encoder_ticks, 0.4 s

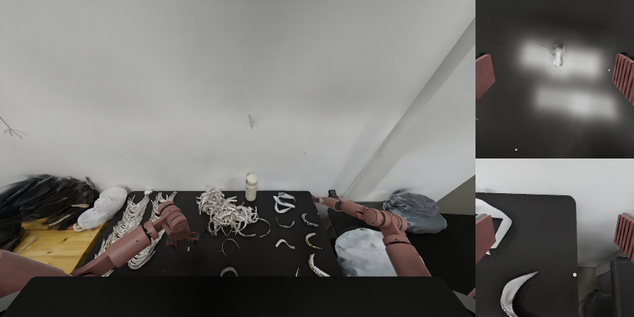R joints -102 84 115 -98 31 45 -17, 573 -446 159, 73 2 -68, 3 -100 1, 81. L joints -95 -108 119 -81 7 88 -56, 371 251 46, 0 0 -100, 20 -98 0, 81. Torso joints 270. Base. Camera 56 0 885, 75 0 -66, 0 -100 0
889,3003,3355,935,2401,2562,1859,81,971,819,3405,1124,2127,3046,1411,81,270,0,0,2048

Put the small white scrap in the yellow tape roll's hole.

889,3003,3355,935,2401,2562,1859,81,971,818,3406,1128,2127,3042,1409,54,270,0,0,2048
